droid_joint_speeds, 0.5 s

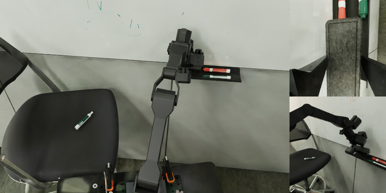R joints -19 137 119 -35 9 83, 566 -228 90, 51 -36 -78, -79 16 -59, 49. Camera -471 53 1068, 66 -6 -75, -8 -100 1

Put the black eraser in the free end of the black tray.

[0.00, 0.10, 0.05, 0.00, -0.01, 0.01, 0.62]
